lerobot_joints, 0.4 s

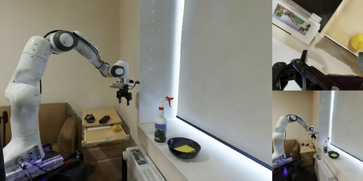R joints -13 20 -6 -105 3 128 -9, 617 -198 217, 5 1 -100, 23 97 2, 87. Camera -380 -805 479, 89 44 -13, 45 -89 1
{"j1.pos": -13.1, "j2.pos": 20.3, "j3.pos": -5.6, "j4.pos": -104.9, "j5.pos": 3.4, "j6.pos": 127.8, "j7.pos": -8.6, "grip.pos": 99}

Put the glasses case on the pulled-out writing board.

{"j1.pos": -9.5, "j2.pos": 24.8, "j3.pos": -4.2, "j4.pos": -102.9, "j5.pos": 1.0, "j6.pos": 131.6, "j7.pos": -6.0, "grip.pos": 100}
